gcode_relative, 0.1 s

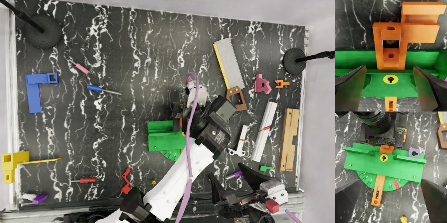R 263 -82 244, 80 24 -54, 23 -97 -9, 91. L 381 -11 55, 18 1 -98, 5 -100 0, 71. Camera 458 179 723, -6 -18 -98, 2 -98 18

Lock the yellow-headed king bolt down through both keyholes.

T2 G91 G1 X0.0 Y0.0 Z0.0 A0.0 B0.0 C0.0 S71.7
